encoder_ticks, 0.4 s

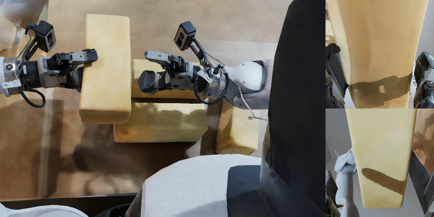R joints -159 60 135 -108 90 -38 8, 376 94 224, 18 98 0, 0 0 -100, 111. L joints -29 -22 60 -97 -96 -44 -59, 375 196 224, 17 -99 0, 0 0 100, 86. Camera 11 200 847, 39 -21 -90, -8 -98 20
240,2730,3583,825,3070,1614,2136,111,1721,1803,2728,948,961,1552,1375,86

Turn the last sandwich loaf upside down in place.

212,2818,3619,866,3085,1626,2088,112,1738,1813,2702,948,974,1564,1377,45
